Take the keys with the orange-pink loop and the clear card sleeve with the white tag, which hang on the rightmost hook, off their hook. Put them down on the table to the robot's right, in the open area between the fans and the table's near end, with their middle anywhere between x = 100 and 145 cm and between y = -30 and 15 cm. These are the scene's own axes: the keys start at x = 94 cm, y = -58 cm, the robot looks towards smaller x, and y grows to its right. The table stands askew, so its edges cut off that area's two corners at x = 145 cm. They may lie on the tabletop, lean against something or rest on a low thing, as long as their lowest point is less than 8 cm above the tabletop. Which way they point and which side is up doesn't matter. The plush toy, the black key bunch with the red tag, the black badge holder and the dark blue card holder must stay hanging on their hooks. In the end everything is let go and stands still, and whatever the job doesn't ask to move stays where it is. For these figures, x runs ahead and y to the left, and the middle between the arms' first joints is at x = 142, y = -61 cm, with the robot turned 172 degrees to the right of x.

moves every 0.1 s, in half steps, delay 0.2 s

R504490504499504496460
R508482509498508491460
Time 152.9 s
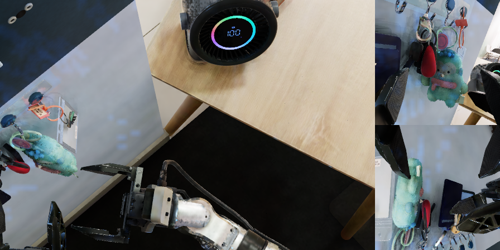C580 R462699257407466514513507599080e543714225 L446688256501471596597476492080e478708180

R515464514495516483470
R519454518496522477489
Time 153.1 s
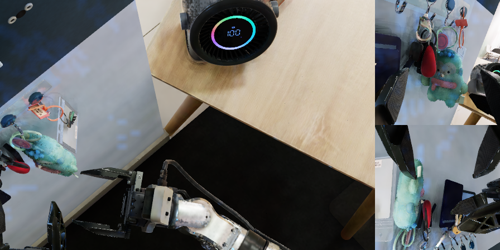C580 R462699258407467516514508599057e543714225 L446688256501471596597476492080e478708180

R523446523493526471500
R524446524492528470500
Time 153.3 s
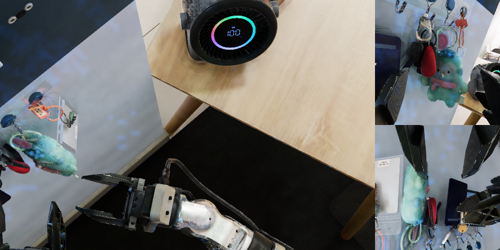C580 R463696259406473521520509598038e545715224 L446688256501471596597476492080e478708180

R524450527491528468500
R527454530491530468500
